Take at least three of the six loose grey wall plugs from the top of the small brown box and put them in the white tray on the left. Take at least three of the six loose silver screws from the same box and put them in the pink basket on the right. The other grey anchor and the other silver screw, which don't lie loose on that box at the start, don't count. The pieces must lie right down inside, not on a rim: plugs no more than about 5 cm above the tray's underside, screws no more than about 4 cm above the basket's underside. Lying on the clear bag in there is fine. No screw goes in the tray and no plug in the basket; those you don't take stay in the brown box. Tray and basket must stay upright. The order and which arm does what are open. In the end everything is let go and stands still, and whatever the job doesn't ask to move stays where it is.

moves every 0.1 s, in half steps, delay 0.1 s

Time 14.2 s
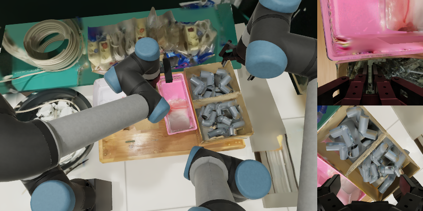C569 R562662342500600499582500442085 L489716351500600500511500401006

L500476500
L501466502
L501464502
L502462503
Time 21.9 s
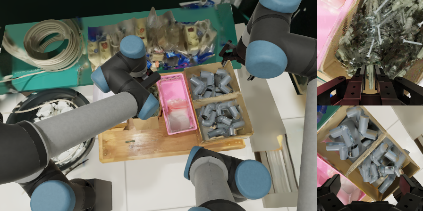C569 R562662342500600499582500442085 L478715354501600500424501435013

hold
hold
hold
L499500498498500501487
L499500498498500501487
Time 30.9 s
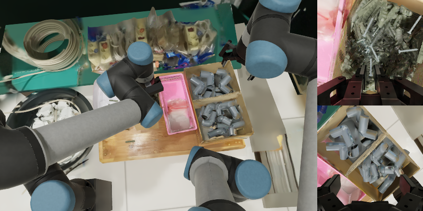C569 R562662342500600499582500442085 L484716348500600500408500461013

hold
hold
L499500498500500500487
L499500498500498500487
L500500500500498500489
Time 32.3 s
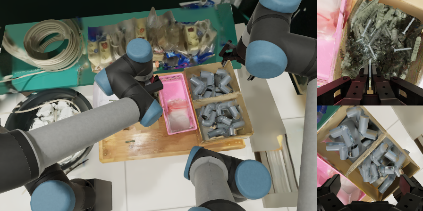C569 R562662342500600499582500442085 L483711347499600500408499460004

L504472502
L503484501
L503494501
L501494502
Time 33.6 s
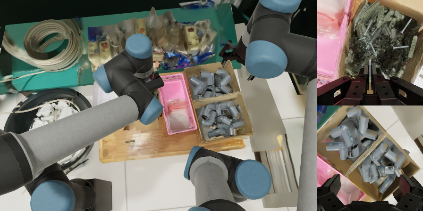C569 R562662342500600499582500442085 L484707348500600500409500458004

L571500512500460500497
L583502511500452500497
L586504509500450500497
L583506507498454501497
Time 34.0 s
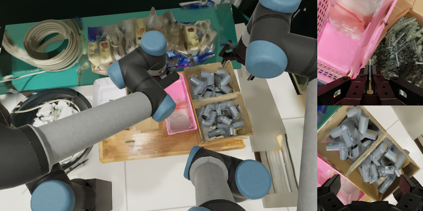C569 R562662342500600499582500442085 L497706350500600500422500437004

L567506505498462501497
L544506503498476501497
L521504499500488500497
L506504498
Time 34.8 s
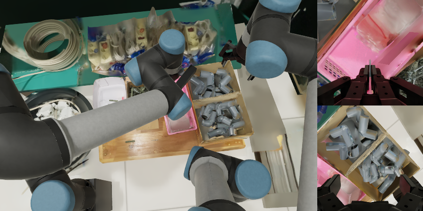C569 R562662342500600499582500442085 L508707351500600500438500421004

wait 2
L503514501500496500497
L510546501500482500497
L517584504500466500497
L520608502498456501497
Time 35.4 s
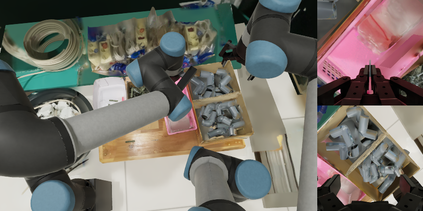C569 R562662342500600499582500442085 L509711351500600500444500417004

L516606499498458501497
L511576498500470500497
L503538498500484500497
L500510500
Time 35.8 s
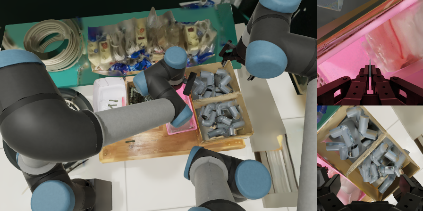C569 R562662342500600499582500442085 L512728351500600500464500407004

hold
hold
hold
L500500500500500500514
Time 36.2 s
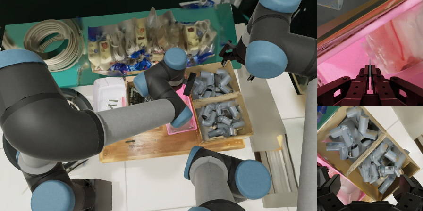C569 R562662342500600499582500442085 L512729351500600500465500406004

L500498500500500500510
L500498500500500500510
hold
hold
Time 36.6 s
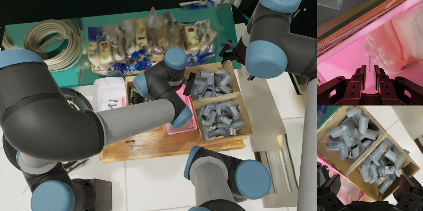C569 R562662342500600499582500442085 L512729351500600500465500406014

hold
hold
L498472504500506500500
L489414505500516500500
L478360502500524500500
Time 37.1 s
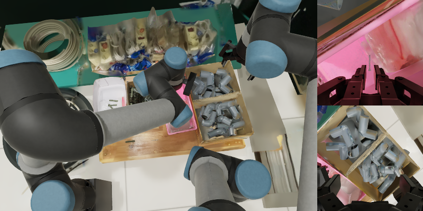C569 R562662342500600499582500442085 L511726351500600499463499407014

L476368499502522499500
L486426500502512499500
L496478500
hold
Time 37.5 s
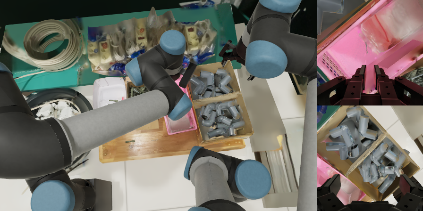C569 R562662342500600499582500442085 L508707351500600500453500412014

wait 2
L479498504500502500500
L428498506500508500500
L367498506500516500500
L329498499500520500500
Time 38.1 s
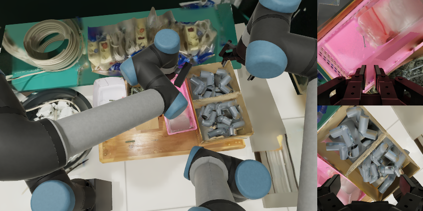C569 R562662342500600499582500442085 L501707352500600500450500413014

L335502491500520500500
L381504488500514500500
L444504493500508500500
L485502498
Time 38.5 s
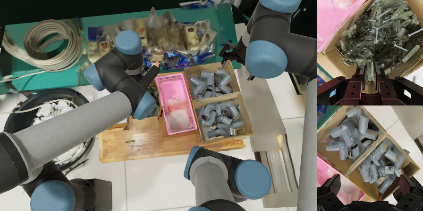C569 R562662342500600499582500442085 L475707351500600500441500419014

hold
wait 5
L500514500
L500524500
L500534500
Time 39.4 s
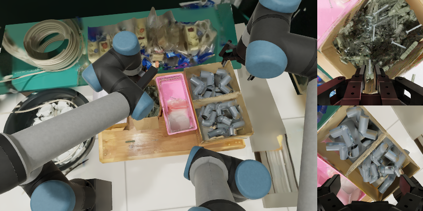C569 R562662342500600499582500442085 L474708351500600500441500420014

L500532500
L500532500500502500500
L499530498
L499526498
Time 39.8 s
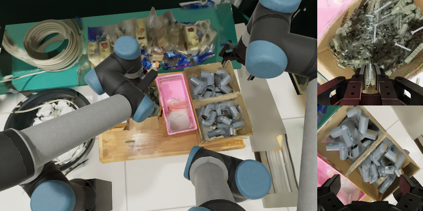C569 R562662342500600499582500442085 L474713351500600500440500420014

L499516498
L500508500
L499504498
hold
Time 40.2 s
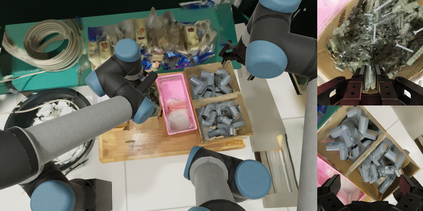C569 R562662342500600499582500442085 L474716351500600500440500420014

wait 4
L502500499500500500487
L502500499500498500487
L500500500500498500488
hold
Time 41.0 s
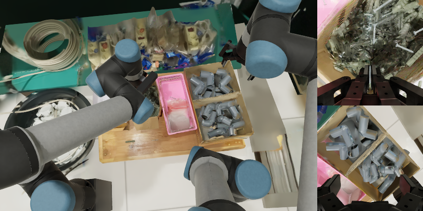C569 R562662342500600499582500442085 L474716351500600500440500420003

hold
hold
L500488500
L500476500
L501466502
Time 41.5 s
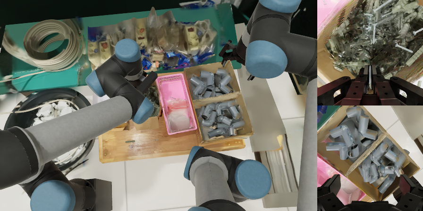C569 R562662342500600499582500442085 L474715350500600500441500420004

L503464501
L504462502
L501462502
L502474503
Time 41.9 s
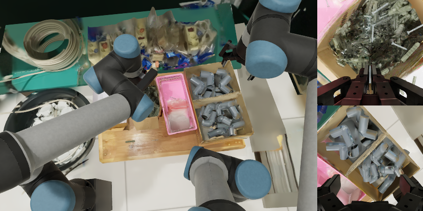C569 R562662342500600499582500442085 L474710350500600500441500420004

L502486503
L502492503
L502492503
L502494503
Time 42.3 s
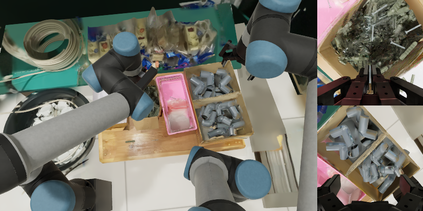C569 R562662342500600499582500442085 L474708350500600500441500420004

L501496502
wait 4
L521500503
L569498508500492500497
L630498507498484501497
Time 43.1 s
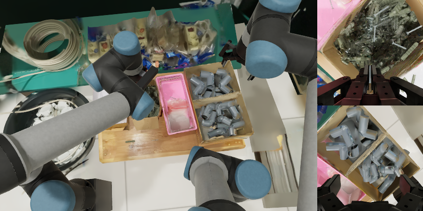C569 R562662342500600499582500442085 L476707351500600500441500419004

L669500502498480501497
L668504493498482501497
L621506489500486500497
L557506490500492500497
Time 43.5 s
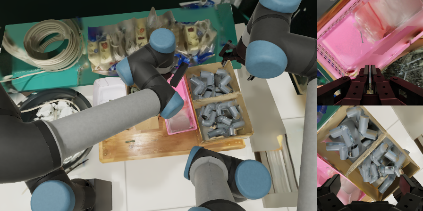C569 R562662342500600499582500442085 L504706351500600500451500413004

L516504495
L502504496
L501504497
L501504497
L501504497
L501504497
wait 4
L507528500500496500497
L520586502500484500497
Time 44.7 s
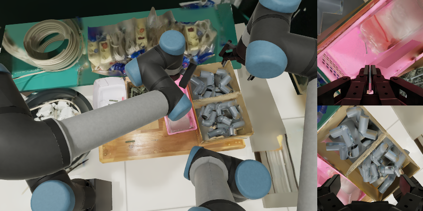C569 R562662342500600499582500442085 L508707351500600500453500412004

L525638498500474500497
L519630497500474500497
L507570496500486500497
L502520499
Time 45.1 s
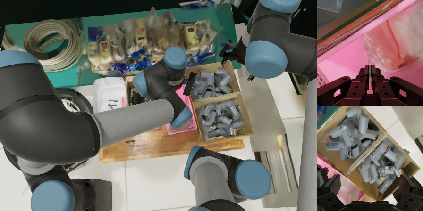C569 R562662342500600499582500442085 L512727350500600500465500406004

hold
hold
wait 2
L500498500500500500514
L500498500500500500510
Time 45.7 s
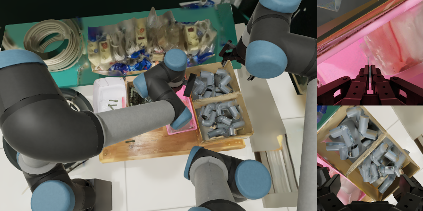C569 R562662342500600499582500442085 L512729350500600500466500406004

L500498500500500500510
hold
hold
hold
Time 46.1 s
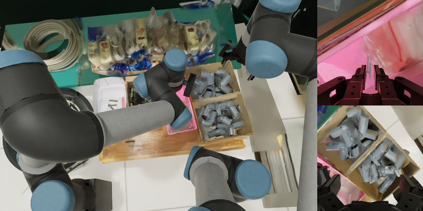C569 R562662342500600499582500442085 L512729350500600500466500406014

L498472501500504500500
L490412499500510500500
L480360494500516500500
L477368493500514500500
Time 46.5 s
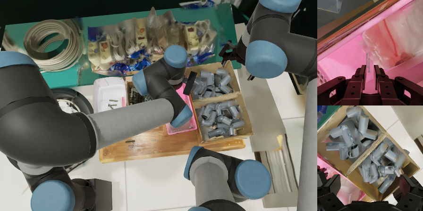C569 R562662342500600499582500442085 L511720350500600500462500407014

L486428497500508500500
L497478502
L499498503
hold
